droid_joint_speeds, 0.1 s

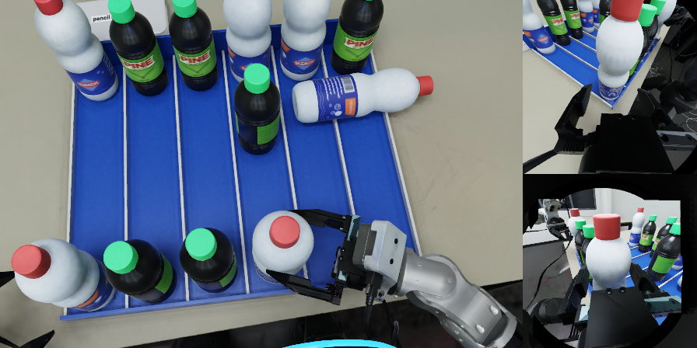R joints -11 -55 20 -36 47 11 27, 217 -4 150, 32 95 -6, 95 -32 2, 65. L joints 33 72 21 17 -64 -22 -83, 163 298 122, 54 -75 -40, -81 -58 0, 82. Camera 103 27 675, 36 -2 -93, -5 -100 0

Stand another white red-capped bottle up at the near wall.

[-0.05, -0.04, -0.01, -0.04, 0.08, 0.07, -0.05, 0.00, 0.00, 0.00, 0.00, 0.00, 0.00, 0.00, 0.00, 0.00]
